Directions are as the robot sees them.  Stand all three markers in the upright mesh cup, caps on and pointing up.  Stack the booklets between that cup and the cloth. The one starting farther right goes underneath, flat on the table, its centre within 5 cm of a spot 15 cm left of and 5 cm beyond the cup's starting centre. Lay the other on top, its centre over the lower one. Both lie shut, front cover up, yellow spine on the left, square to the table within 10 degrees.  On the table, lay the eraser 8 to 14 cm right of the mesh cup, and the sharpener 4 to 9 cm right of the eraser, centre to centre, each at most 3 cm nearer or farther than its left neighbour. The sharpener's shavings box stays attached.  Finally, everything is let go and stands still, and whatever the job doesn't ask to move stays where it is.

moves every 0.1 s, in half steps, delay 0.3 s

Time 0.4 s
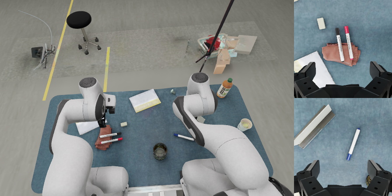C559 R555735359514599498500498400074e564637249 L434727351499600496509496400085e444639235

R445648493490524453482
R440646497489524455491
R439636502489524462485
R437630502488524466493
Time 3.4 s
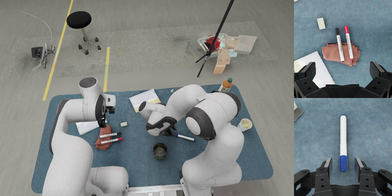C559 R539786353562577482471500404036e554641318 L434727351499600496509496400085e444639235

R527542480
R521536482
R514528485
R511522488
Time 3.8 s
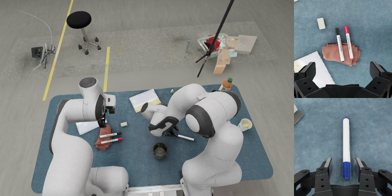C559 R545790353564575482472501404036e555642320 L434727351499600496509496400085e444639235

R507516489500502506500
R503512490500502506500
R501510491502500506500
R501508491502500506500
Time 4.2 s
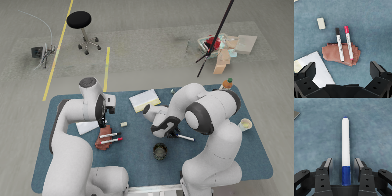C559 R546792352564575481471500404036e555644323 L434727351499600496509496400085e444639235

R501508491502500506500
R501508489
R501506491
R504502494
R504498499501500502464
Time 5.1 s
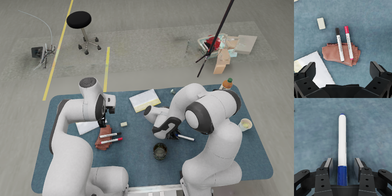C559 R546794350562577481471500404021e556644323 L434727351499600496509496400085e444639235

R500494500500500500485
R500494500500500500485
R500494500
R500494500
R499496498
R499498496
R499498496
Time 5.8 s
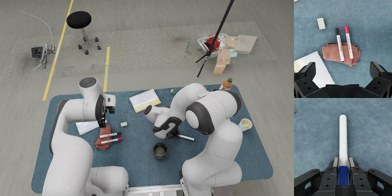C559 R547794351561577482471500404015e556643323 L434727351499600496509496400085e444639235

R499500496
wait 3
R497478499
R497456499
R494422494496494508490
R492396490494486515490
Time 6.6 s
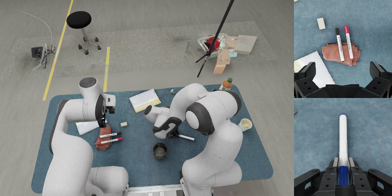C559 R547794351561577481471500404015e556642320 L434727351499600496509496400085e444639235

R487386481491476524490
R486386477490470533490
R482396472488464540490
R479408469488462546490
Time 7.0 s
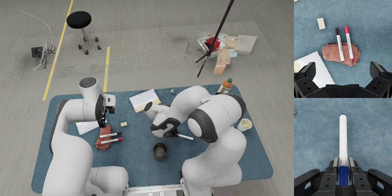C559 R543783349555580478475491404015e555637308 L434727351499600496509496400085e444639235

R474414467489460548490
R467418465488458551490
R462418462485458554490
R460416457480458553490
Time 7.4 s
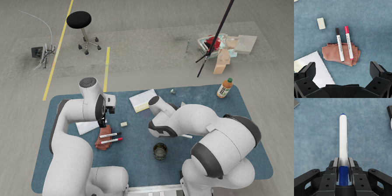C559 R539769345539589478496478403015e555632281 L434727351499600496509496400085e444639235

R457416454476456555490
R454416452475456557490
R451418449474454560490
R449418450472454560490
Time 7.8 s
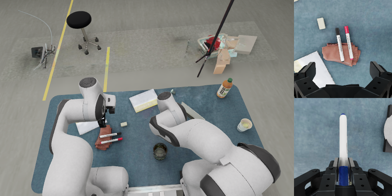C559 R533757340518595476524472407015e560633261 L434727351499600496509496400085e444639235

R446420449470454561490
R443420452470454561490
R442426454468452562490
R442434454467452564490
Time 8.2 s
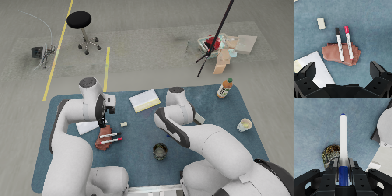C559 R527746332495594465554473420015e568635253 L434727351499600496509496400085e444639235

R445452456466452562490
R446470459466452560490
R457518473469460546490
R466558486472468535490
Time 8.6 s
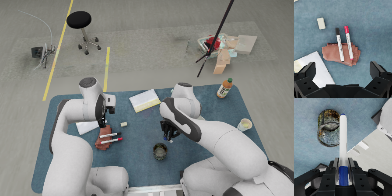C559 R519736324476583450579487440015e574635254 L434727351499600496509496400085e444639235

R477590500477480519490
R486612509481490506490
R491616511487496500490
R495610510489498498490
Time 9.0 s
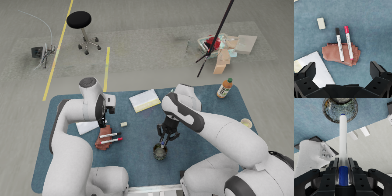C559 R514739319468572438590503457015e574633263 L434727351499600496509496400085e444639235

R494594508490500497490
R494584508492500496490
R494570506492500496490
R496562506493500498490
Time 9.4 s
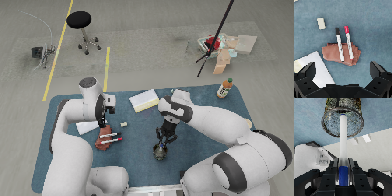C559 R514754321469570435591502459015e568631277 L434727351499600496509496400085e444639235

R495552504493500498490
R495546504495500498490
R495534504494500496490
R495526504494500496490
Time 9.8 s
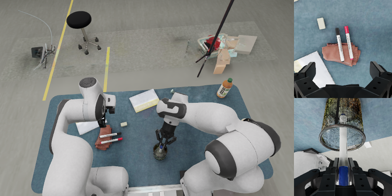C559 R514761321469569435591502459015e565631284 L434727351499600496509496400085e444639235

R492520503495502498514
R493518504495502498512
R493516504495500498512
R495516504495500498506
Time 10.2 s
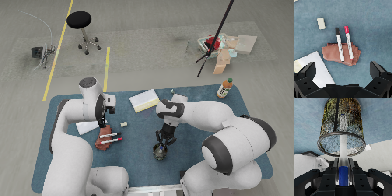C559 R515764321469569434591502459015e563631287 L434727351499600496509496400085e444639235

R495516504
R496512506
R496508508
R496502508
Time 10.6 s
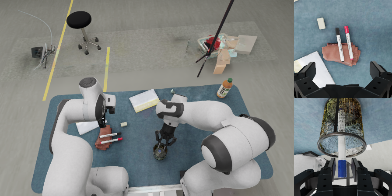C559 R514765320469569434591501459027e563631289 L434727351499600496509496400085e444639235

R498498505
R499496503
R499494498
R501494496
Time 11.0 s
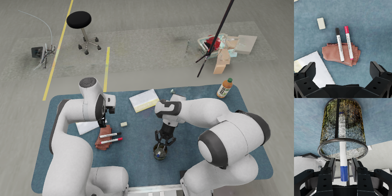C559 R514767322470568433591499458027e561632292 L434727351499600496509496400085e444639235

R501494496
R501494496
R501494496
R501494496
R501494496
R501494496
R501494496
R501494496
R501496497
R503498497
R503500497
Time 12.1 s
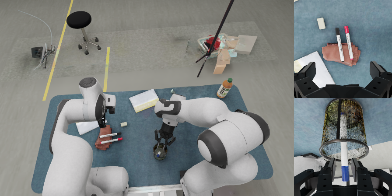C559 R513766322470568433591500459027e561632292 L434727351499600496509496400085e444639235

R503502497
R503502497
hold
hold
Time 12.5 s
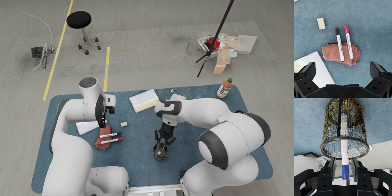C559 R513766322469568433591500459027e561632291 L434727351499600496509496400085e444639235

hold
hold
hold
R506478513
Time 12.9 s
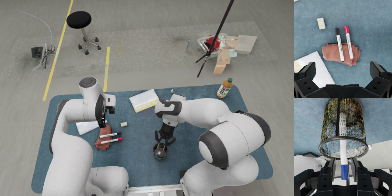C559 R514766321469568433591500459027e562632290 L434727351499600496509496400085e444639235

R510456524
R535426553507500496500 L506516500498498507500
R559404581514500491500 L512532498498498513500
R592412608526500483500 L524566496497494528489
R614426622535500479500 L534598495495492542489
R627444626538500476500 L542626492492490551481
R631456622540500474500 L544642493490490556491
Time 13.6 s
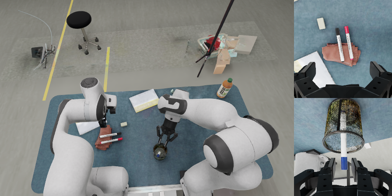C559 R519756330469572437591502458027e566631284 L436728351495600497509497400084e445638236

R631464624539500472505 L545646495488490557483
R631468629541500471505 L544648498488490557491
R629468631543500472506 L545648502487490555483
R630468633543498472500 L548648505486490553491
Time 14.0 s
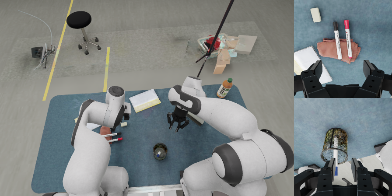C559 R537748347476585454591503458027e570631276 L443745348468595493515498401064e450636245

R629466631542498473500 L552640510488490546485
R629466629542496473500 L554634511486488541493
R618470616537496477500 L543620509488486532490
R606474605533496478500 L529610505488486525500
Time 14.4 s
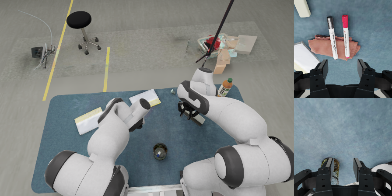C559 R555743366485596475590503456033e571631273 L448764346440580490519502402046e453633271

R587480587525494481500 L510590503489490518500
R573486572519494483500 L494570500494494513500
R556492559512494485500 L485548501497496510500
R547496550508494487500 L480530503501498508500
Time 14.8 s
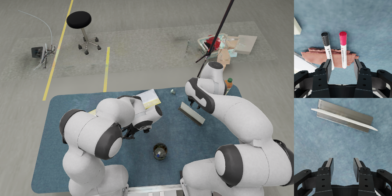C559 R569738380493600494590504456033e572631272 L452780346431570483524500403036e449637301

R536500538504494488500 L485514505501500508500
R530506532502494489500 L492506507502502506500
R524508528501494489500 L498504505502502506500
R523508524499494490500 L498504505502502506500
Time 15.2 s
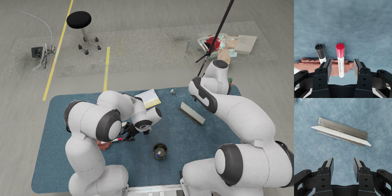C559 R574736385495600500590504456033e572631272 L450786345430568480526498403036e447642312

R523510524499494490500 L498504505502502506500
R523510524499494490500 L498504505
R519510523497496492500 L499504503
R513508519498498494500 L501506502
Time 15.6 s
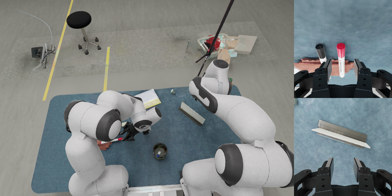C559 R575736385496600501590504457033e572631273 L450786346429568481525499403036e447642312

R506506513 L500506500
R502502506 L500506500
hold
R497494497
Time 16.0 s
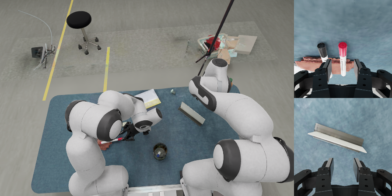C559 R577737388500600500591500458033e571631276 L450786346428567482524500403036e447643313

R496494495
R498494494
R497496492
R497496492
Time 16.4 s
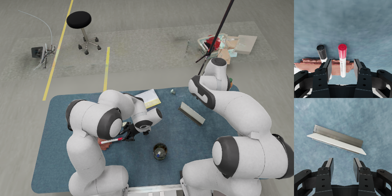C559 R578738389500600500591500459033e571631278 L450787346428567481525500403036e447643314

R497496492
R497496492
R497496492
R497498492
R499500492
R499502492
R499504492
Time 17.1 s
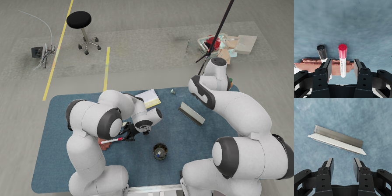C559 R577737389500600501591500459033e571631277 L450787346428567481525500403036e447643314

R498502494
hold
hold
hold
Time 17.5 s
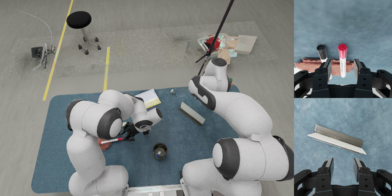C559 R577737388500600500591500459033e571631276 L450787346428567481525500403036e447643314

hold
L486510496
L472522493
L464530489
L461540484
L469542483
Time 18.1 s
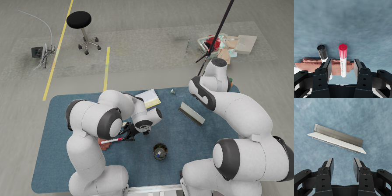C559 R577737388500600500591500459033e571631276 L449787346427566482524500403036e447643314

L477542482498496494500
L487540486498496494500
L489536487498496494500
L494532489
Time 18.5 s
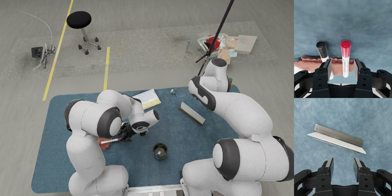C559 R577737388500600500591500459033e571631276 L444789345426565483524501403036e446644315

L499528490
L501524491
L501522491
L501522491
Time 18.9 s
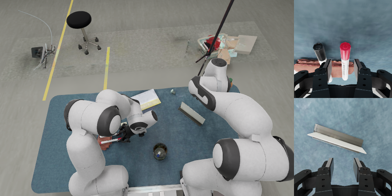C559 R577737388500600500591500458033e571631276 L442791345427565482525501403036e445645316

L501522491
L499520492
L500516494
L499510498499500498463
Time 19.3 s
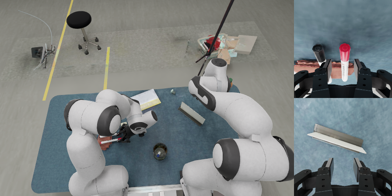C559 R577737388500600500591500458033e571631276 L442792345427566482525501403036e445645317

L500502500500500500463
L501498502500500500466
L501496504501500502480
L501496504501500502485
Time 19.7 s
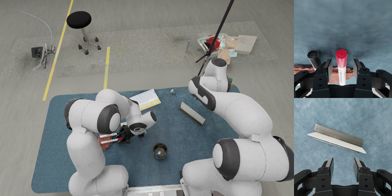C559 R577737388500600500591500458033e571631276 L442794343428567481526499403020e444646318

L501496504501500502485
L501496504501500502485
L501496504
L501496504
L501496504
L501496502
L500496500
hold
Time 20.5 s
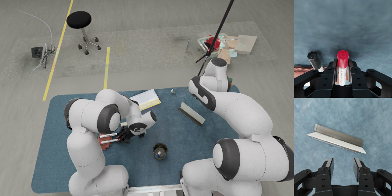C559 R577737388500600500591500458033e571631276 L442794344428567481526500403015e444646318

hold
hold
hold
hold
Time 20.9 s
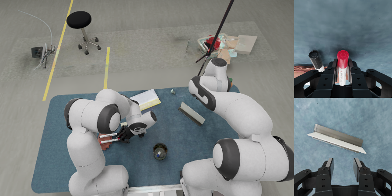C559 R577737388500600500591500458033e571631276 L442794344428567481526500403015e445646318

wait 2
L500476500
L502452499499500498490
L515414495496506489490
L530380490492512477490
L544368481490522463490
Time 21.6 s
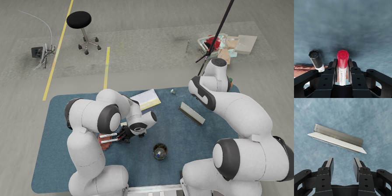C559 R577737388500600500591500458033e571631276 L442793344428566481526500403015e445644315

L549370475490530453490
L548382467492536446490
L547394465493538443490
L551404464493538441490
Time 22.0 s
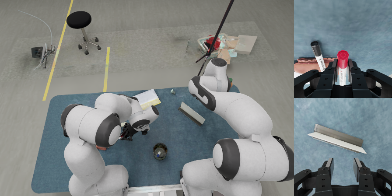C559 R577737388500600500591500458033e571631276 L453779343438575477521487403015e449637298

L558410465492538439490
L565418467491538436490
L571420465487538432490
L574426464485538431490
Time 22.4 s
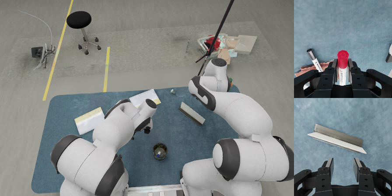C559 R577737388500600500591500458033e571631276 L464764338460589478499476403015e452632267

L578428463484538429490
L583434463484538429490
L589434463484538427490
L594438466483540425490
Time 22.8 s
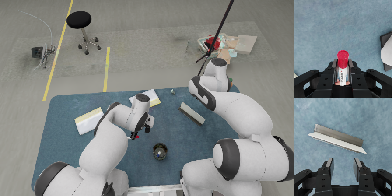C559 R577737388500600500591500458033e571631276 L476753333488596474473472408015e447633252

L595440468481540426490
L595444468481540426490
L597448469480538424490
L598456473480538424490
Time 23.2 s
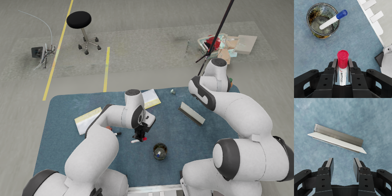C559 R577737388500600500591500458033e571631276 L490743327516592463447476419015e440634249

L600462476479538425490
L588502487480532435490
L577540497483528444490
L553582507489518462490
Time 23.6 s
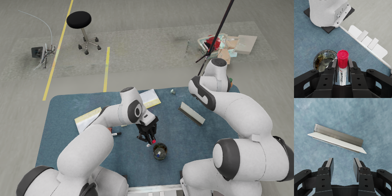C559 R577737388500600500591500458033e571631276 L504735319539576449426492433015e438633255

L537608515492510477490
L522614522497504486490
L517610526501500491490
L515596525504500492490
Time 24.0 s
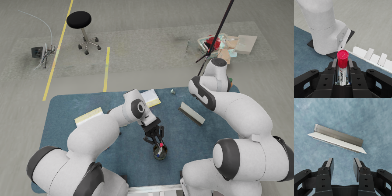C559 R577737388500600500591500458033e571631276 L513741317547562437418503442015e441631268

L515586525504498494490
L513572521506498494490
L512562521506498494490
L511550520506498494490
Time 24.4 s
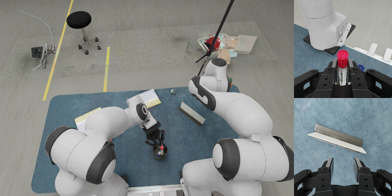C559 R577737388500600500591500458033e571631276 L514756317547560436418503443015e448632282

L510542518506498494490
L510530518506498494490
L510522516507498496490
L510516516509498495514
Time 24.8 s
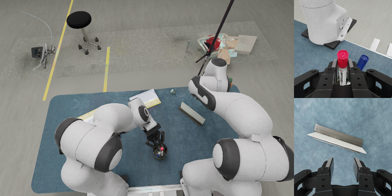C559 R577737388500600500591500458033e571631276 L515763318547560435418503443015e451633289

L508512516509498495512
L507510514509498495512
L507510514509498495505
L506510511507498496500
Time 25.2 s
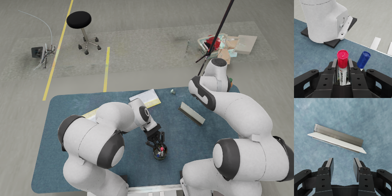C559 R577737388500600500591500458033e571631276 L515764318547560435418503443022e452634291

L502508506
L499506503
L496504499
L496502499
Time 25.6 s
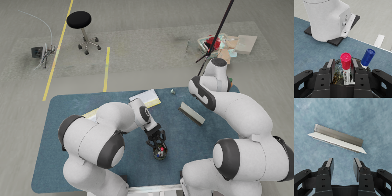C559 R577737388500600500591500458033e571631276 L516765320549561438418507443027e452634291

hold
hold
hold
hold
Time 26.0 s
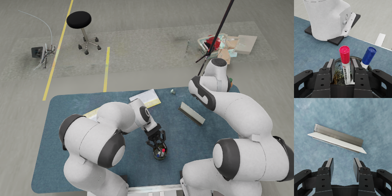C559 R577737388500600500591500458033e571631276 L516766320549561438418507443027e452634291

hold
hold
hold
hold
